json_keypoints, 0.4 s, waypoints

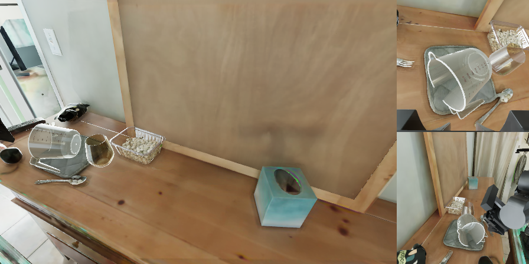R 244 174 139, 67 -34 -66, -14 -93 33, 37. Camera 71 -577 531, 75 35 -56, 45 -89 4
{"arm": {"points": [163.8, 214.9, 218.4, 248.1, 200.6, 129.6, 240.0, 147.7, 148.6]}}

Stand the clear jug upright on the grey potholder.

{"arm": {"points": [172.5, 242.2, 187.4, 274.8, 216.9, 123.1, 274.8, 176.7, 165.4]}}
